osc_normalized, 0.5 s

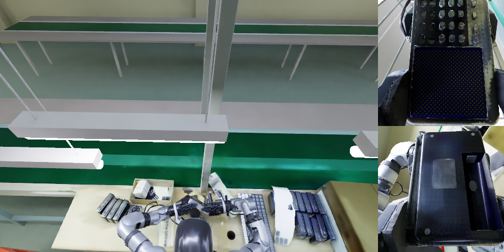R 245 -41 149, -8 99 -10, 47 -5 -88, 70. L 261 -3 156, 23 -95 20, 48 -7 -87, 70. Camera -96 22 1073, 69 2 -72, 3 -100 0

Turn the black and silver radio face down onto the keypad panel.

[-0.001, 0.000, 0.003, -0.002, -0.002, 0.010, 0.27, 0.003, 0.001, 0.001, 0.004, 0.001, 0.003, -1.00]
